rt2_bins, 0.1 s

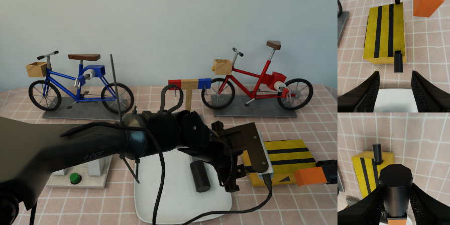R 230 -331 140, 29 12 -95, -95 -6 -30, 36. L 274 -135 111, 21 -65 -73, -97 -7 -22, 44. Camera 15 16 541, 70 1 -72, 0 -100 -2

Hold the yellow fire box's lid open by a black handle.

0 128 128 128 128 128 128 255 128 128 128 128 128 128 143
